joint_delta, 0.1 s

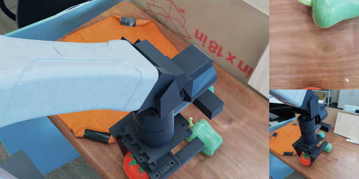R joints -4 81 45 -47 0 0, 198 -14 30, 13 -1 -99, -7 -100 0, 74. Camera 30 -189 588, 40 44 -81, 74 -67 0

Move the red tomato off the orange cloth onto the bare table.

R499447593352499499501
